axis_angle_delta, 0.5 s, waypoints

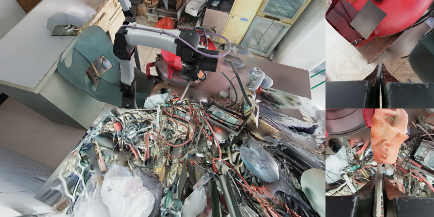R 335 -387 218, 30 39 -87, 86 -50 7, 7. L 265 141 246, 38 -71 -59, -92 -36 -16, 0. Camera 171 -829 810, 3 45 -89, 100 -7 0

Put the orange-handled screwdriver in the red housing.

right position: 0.6 15.7 2.1; rotation: -0.07 -0.11 0.99 44.6; gripper: 0.0
left position: 0.1 0.0 0.1; rotation: -0.77 0.23 -0.59 0.3
